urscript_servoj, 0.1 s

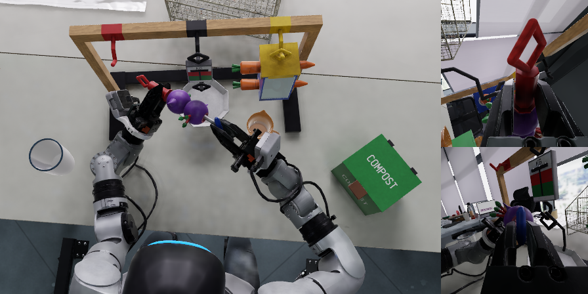R joints -33 -47 39 -8 66 -14 21, 315 -15 184, 52 82 26, 85 -47 -22, 9. L joints -40 8 29 33 -79 55 -42, 382 99 174, 67 -49 56, -43 35 83, 18. Camera 86 -43 927, 24 2 -97, 10 -100 0
servoj([-0.5838, -0.8178, 0.6783, -0.1468, 1.1553, -0.2512, 0.3661]) # right
rq_move(225) # right
servoj([-0.6923, 0.1481, 0.5019, 0.5750, -1.3845, 0.9685, -0.7381]) # left
rq_move(198) # left

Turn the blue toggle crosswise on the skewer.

servoj([-0.5292, -0.6324, 0.6707, 0.0221, 1.0786, -0.4876, 0.4831]) # right
rq_move(255) # right
servoj([-0.6941, 0.1501, 0.4957, 0.5825, -1.3777, 0.9689, -0.7430]) # left
rq_move(253) # left
